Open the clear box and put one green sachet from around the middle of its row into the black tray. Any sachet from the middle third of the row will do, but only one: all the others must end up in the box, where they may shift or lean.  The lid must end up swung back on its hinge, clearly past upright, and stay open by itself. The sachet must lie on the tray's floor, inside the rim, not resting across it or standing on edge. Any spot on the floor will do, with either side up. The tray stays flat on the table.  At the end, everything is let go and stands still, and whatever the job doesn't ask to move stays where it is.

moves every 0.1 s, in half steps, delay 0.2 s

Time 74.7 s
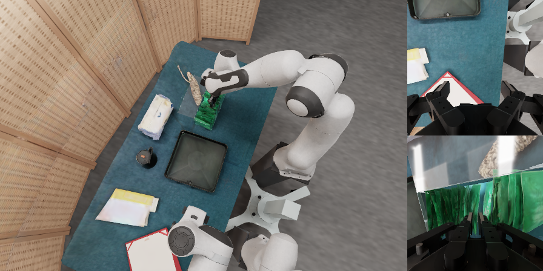C573 R512798380483594471549533580010e585662335 L489748226503600498592497462085e596661181

R493508504
R495508503
R497508503
R496508501
R496506501
R496506501
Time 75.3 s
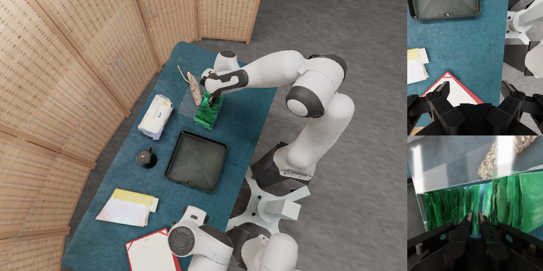C573 R511799381483595472550533580010e585662335 L489748226503600498592497462085e596661181

R498502500
R498500502
R501500504
R501502506
R502502508
R502502508
R502502508
R502502508
R502502508
R502502508
R501502506
R501500504
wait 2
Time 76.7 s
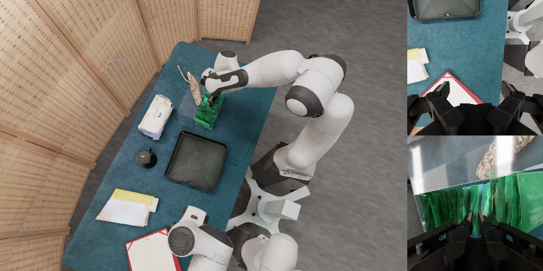C573 R511799382482595473551533580010e584662336 L489748226503600498592497462085e596661181

hold
R500500500
hold
R500502500
hold
R500502498498500500510
R500502498498500500510
R502502498498500500513
R505504497500500498506
